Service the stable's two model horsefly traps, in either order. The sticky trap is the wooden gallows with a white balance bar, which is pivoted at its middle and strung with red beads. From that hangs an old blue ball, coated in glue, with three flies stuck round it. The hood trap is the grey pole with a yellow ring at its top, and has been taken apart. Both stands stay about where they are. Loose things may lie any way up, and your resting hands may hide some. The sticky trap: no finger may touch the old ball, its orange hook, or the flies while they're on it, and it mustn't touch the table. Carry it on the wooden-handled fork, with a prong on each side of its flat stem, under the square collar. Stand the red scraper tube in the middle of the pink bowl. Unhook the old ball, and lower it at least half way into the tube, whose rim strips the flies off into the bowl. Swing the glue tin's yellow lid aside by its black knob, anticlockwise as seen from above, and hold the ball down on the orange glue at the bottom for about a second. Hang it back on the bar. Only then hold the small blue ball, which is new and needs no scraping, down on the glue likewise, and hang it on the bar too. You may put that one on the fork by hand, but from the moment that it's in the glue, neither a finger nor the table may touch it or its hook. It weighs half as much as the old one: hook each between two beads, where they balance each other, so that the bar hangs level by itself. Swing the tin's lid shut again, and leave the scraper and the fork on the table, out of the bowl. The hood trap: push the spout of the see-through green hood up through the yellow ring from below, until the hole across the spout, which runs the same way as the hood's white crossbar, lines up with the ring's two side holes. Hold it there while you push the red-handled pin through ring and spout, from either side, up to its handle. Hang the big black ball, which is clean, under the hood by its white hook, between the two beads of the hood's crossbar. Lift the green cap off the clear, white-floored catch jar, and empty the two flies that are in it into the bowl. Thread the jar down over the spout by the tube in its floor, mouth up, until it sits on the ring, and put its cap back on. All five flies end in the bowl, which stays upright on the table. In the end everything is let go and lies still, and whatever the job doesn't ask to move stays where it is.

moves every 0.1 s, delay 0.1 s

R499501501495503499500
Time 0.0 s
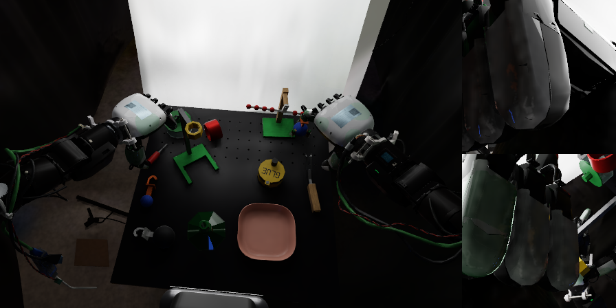C560 R551646347446583515537539416095 L457658351536593498554481582095

R497501502490506498500
R495501502487509497490
R492500502486510497490
R488502501486511497487
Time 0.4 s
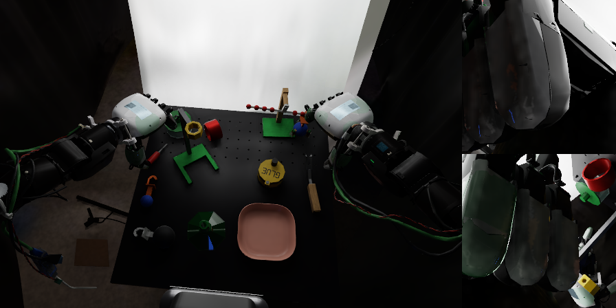C560 R553648347452588507527522406089 L457658351536593498554481582095

R486502501487512497491
R487502501490514495489
R485503500491514495493
R483505498492514495490
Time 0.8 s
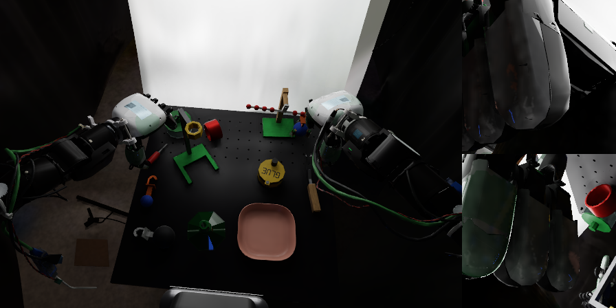C560 R551650347457590502506505400077 L457658351536593498554481582095

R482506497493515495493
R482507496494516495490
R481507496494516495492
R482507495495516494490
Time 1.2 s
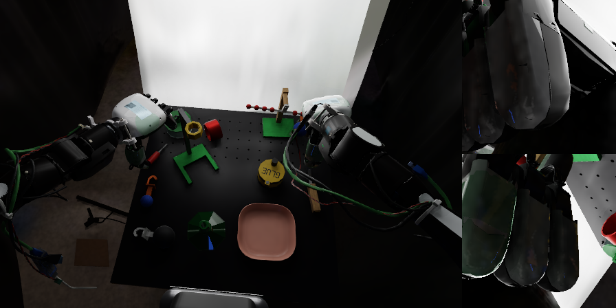C560 R548652345462593504484497401068 L457658351536593498554481582095

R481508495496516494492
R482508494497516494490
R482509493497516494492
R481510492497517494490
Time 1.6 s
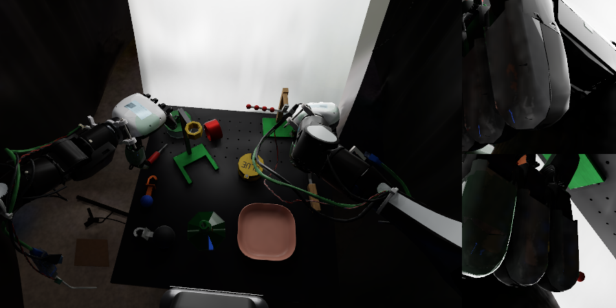C560 R544655343471595508456495410056 L457658351536593498554481582095

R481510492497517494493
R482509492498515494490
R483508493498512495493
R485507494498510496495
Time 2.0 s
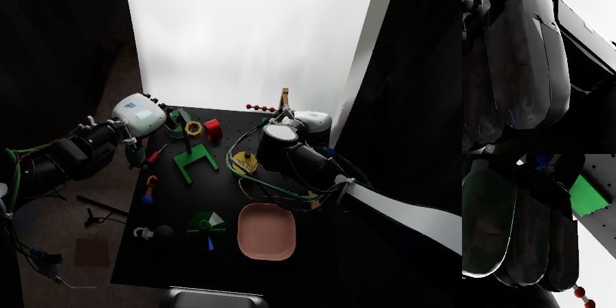C560 R540658340481598512436497424046 L457658351536593498554481582095

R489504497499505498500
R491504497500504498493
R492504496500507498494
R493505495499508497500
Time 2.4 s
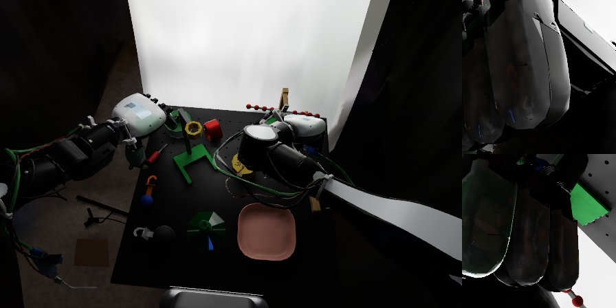C560 R538659338485598513428499431041 L457658351536593498554481582095

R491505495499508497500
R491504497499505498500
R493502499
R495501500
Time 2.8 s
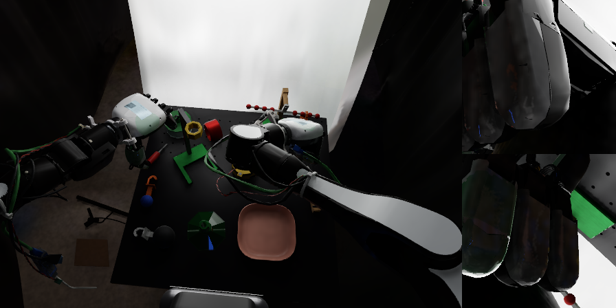C560 R536660338489598514423501436040 L457658351536593498554481582095

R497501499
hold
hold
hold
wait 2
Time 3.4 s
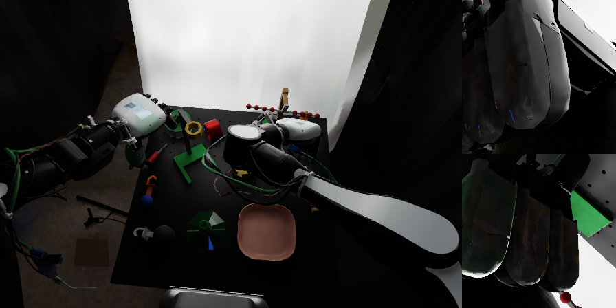C560 R536660337489599513423500436040 L457658351536593498554481582095

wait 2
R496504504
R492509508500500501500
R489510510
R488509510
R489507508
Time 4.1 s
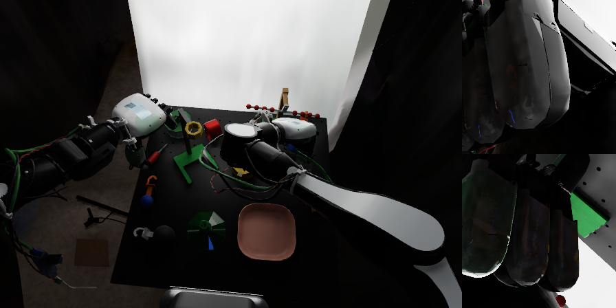C560 R534663340489598513422500437040 L457658351536593498554481582095

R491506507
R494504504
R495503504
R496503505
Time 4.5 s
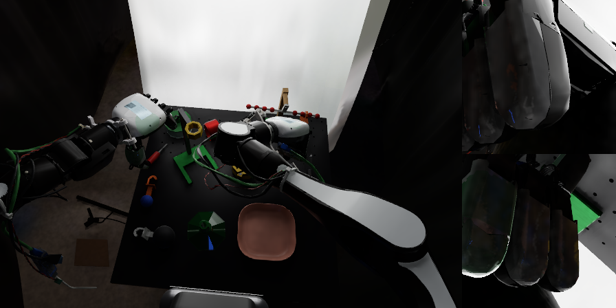C560 R531665342489598513422500437040 L457658351536593498554481582095

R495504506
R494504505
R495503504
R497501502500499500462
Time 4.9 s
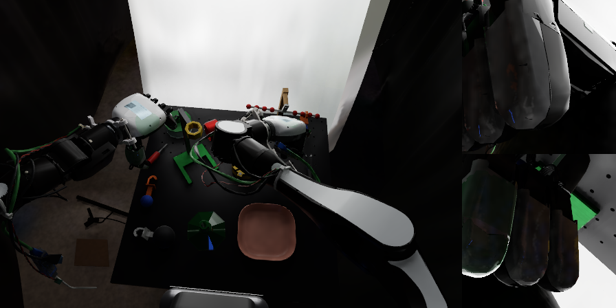C560 R529667344488598513422500437040 L457658351536593498554481582095

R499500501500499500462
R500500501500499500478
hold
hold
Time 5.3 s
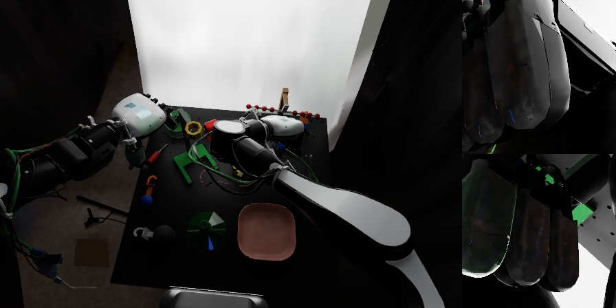C560 R529667344488598513423499436000 L457658351536593498554481582095

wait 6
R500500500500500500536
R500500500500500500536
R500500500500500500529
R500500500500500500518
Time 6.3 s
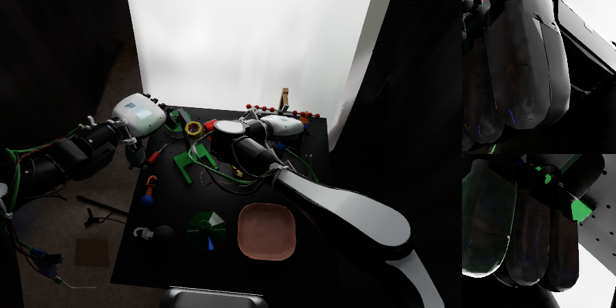C560 R529667344488598513423499436023 L457658351536593498554481582095

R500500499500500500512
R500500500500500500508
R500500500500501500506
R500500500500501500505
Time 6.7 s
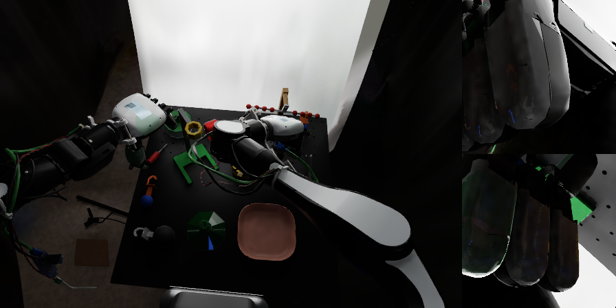C560 R529667344488598513423499436029 L457658351536593498554481582095

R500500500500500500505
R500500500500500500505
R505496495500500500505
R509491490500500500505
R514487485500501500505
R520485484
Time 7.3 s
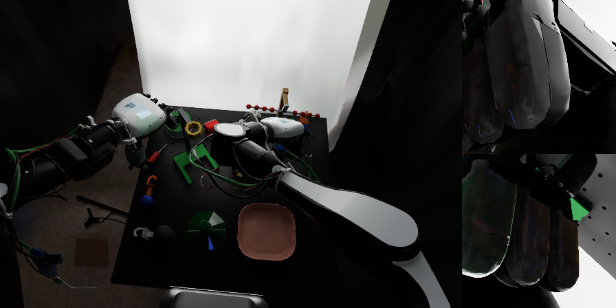C560 R529666342488598512424499435030 L457658351536593498554481582095

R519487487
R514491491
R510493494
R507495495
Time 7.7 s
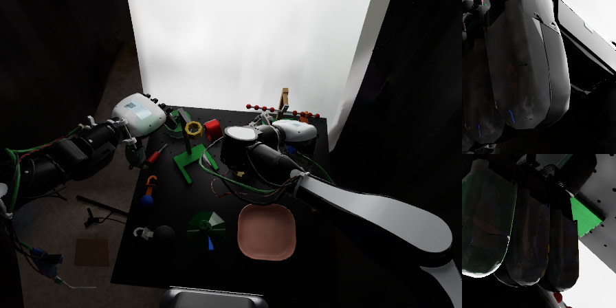C560 R534662337489599513423499436030 L457658351536593498554481582095

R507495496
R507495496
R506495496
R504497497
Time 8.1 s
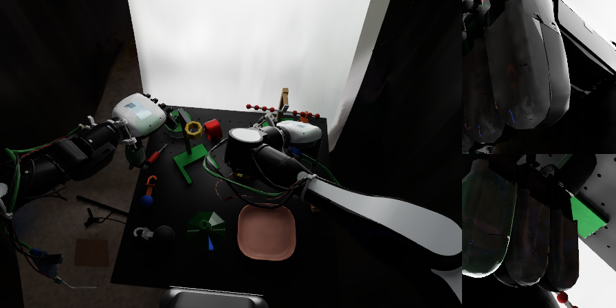C560 R536660335489598513423500436030 L457658351536593498554481582095

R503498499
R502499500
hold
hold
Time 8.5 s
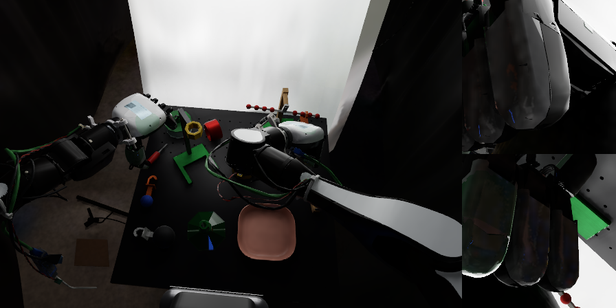C560 R537660335489598513423500436030 L457658351536593498554481582095

hold
R494498504504501503500
R487497508508502506500
R481497510512503508500
R478496512513503509500
R477497511513502509500
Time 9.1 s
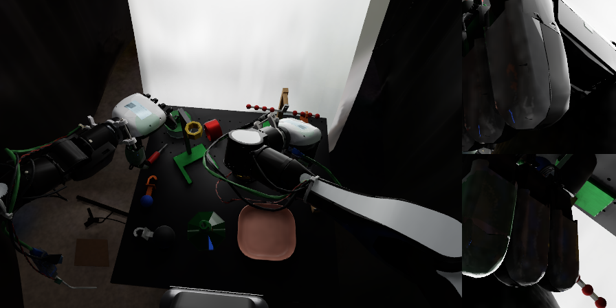C560 R531659339479593529419500441030 L457658351536593498554481582095

R477497512514503510500
R477498510513503509500
R477498510512503509500
R477499509511502508500
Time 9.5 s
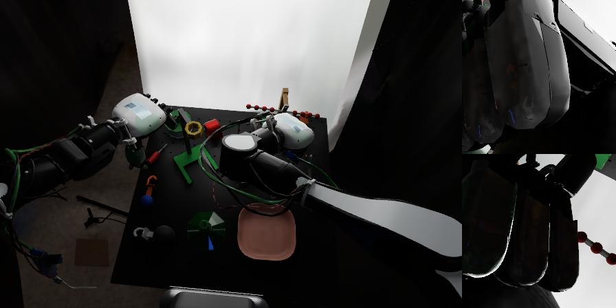C560 R523657345469581550415500447030 L457658351536593498554481582095

R480500507510501506500
R483500505508501505500
R489502501504500503500
R491501502503500502500
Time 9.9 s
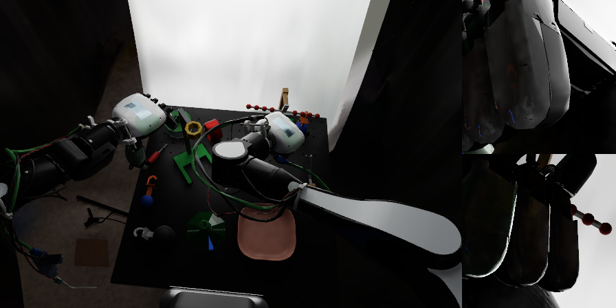C560 R518656348464572559414500449030 L457658351536593498554481582095

R492500503504501503500
R491500503504501503500
R491501502504501502500
R491501503504500502500
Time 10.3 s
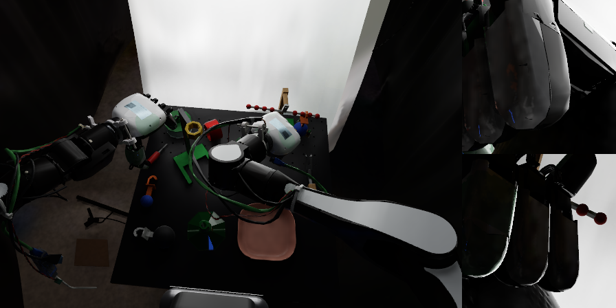C560 R515655349462566565413499451030 L457658351536593498554481582095

R491501502503500502500
R493501502502500502500
R495501501
R497501500
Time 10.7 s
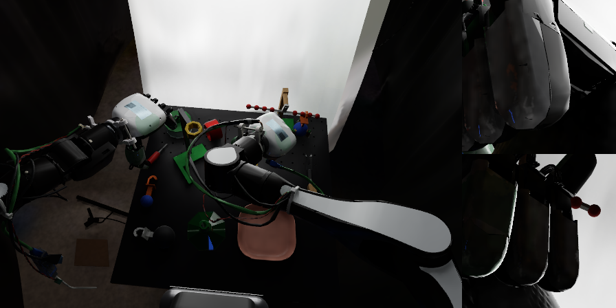C560 R513655350461563567413498451030 L457658351536593498554481582095

R498501499
R498501499
R499501500
R499501500
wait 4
R500507500
R500514500
R499518499500500499500
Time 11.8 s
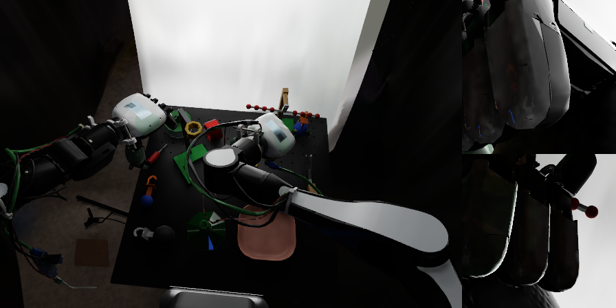C560 R513657350461563568413499451030 L457658351536593498554481582095

R499516499
R498513499
R499510500
R500506500
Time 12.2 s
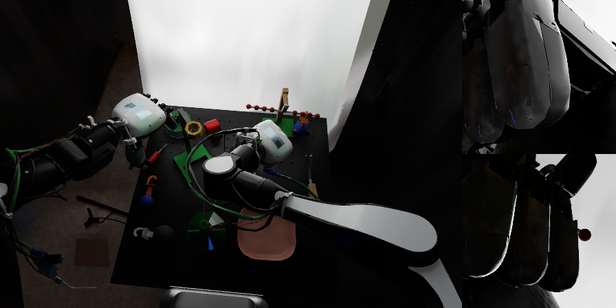C560 R512663350462563568413499451030 L457658351536593498554481582095

R500506500
R499506501
R499508500
R499508499
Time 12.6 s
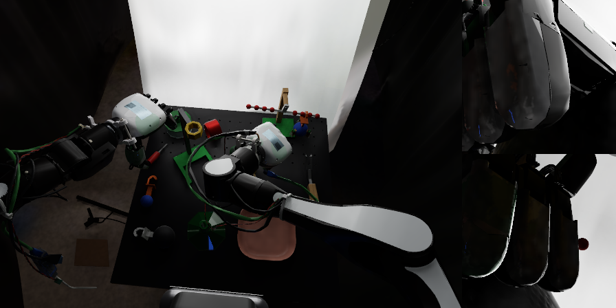C560 R512665350462563568413499451030 L457658351536593498554481582095

R500505499500500500467
R500502500500500500467
R500500501500500500481
R500500500500500500489
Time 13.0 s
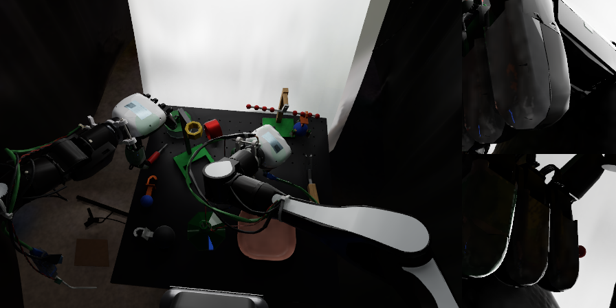C560 R512667350462563568413499451014 L457658351536593498554481582095

R500500500500500500489
R500500500500500500489
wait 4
R497500501500492500490
R494499503500484500490
R492500502500480501490
R495500502500481500490
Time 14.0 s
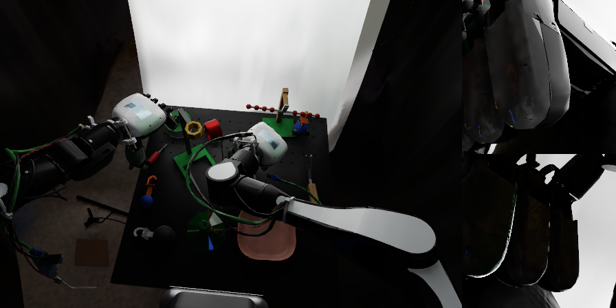C560 R508667351450563559423499436014 L457658351536593498554481582095

R498500502500482500490
R497500501500482500490
R497500500500481500490
R497499500500481500490
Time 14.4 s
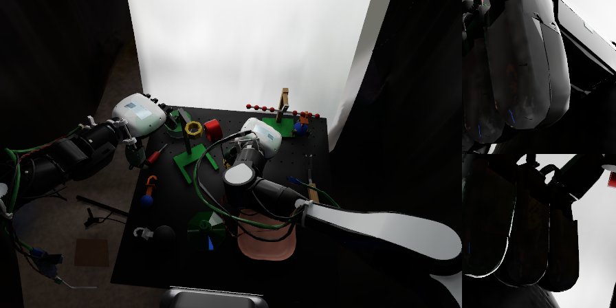C560 R504667351436563544443499418014 L457658351536593498554481582095

R498500499500481500490
R498500499500482500490
R499499498500482500490
R499499498500482500490
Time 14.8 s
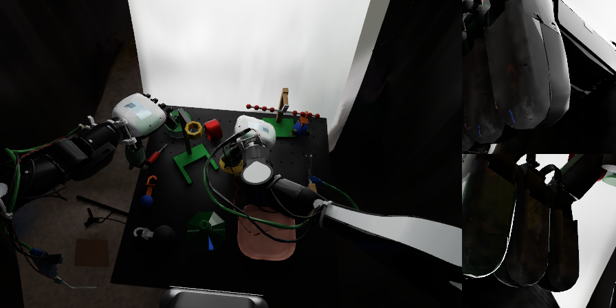C560 R501667350427563527465499406014 L457658351536593498554481582095

R498500498500482501490
R497499497500482501490
R498499496500482500490
R498499495500482500490
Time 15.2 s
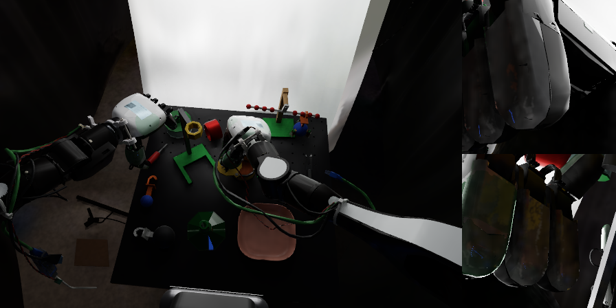C560 R497667348422563504494500400014 L457658351536593498554481582095

R497498495499481500490
R497498496498481499490
R496498495499481499490
R494497495499481501490
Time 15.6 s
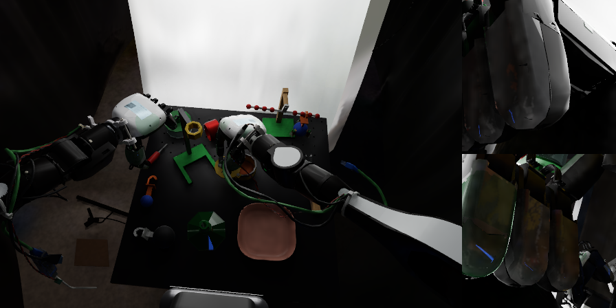C560 R496667345424564484519498402014 L457658351536593498554481582095

R495498495500481501490
R496498495501482501490
R496498494501482502490
R497499493501482502490
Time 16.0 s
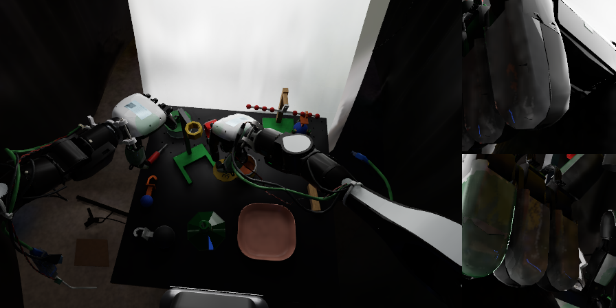C560 R494667342431563464545498411014 L457658351536593498554481582095

R498499494501481502490
R498499493500481501490
R498499497500489500490
R497499498500491501490
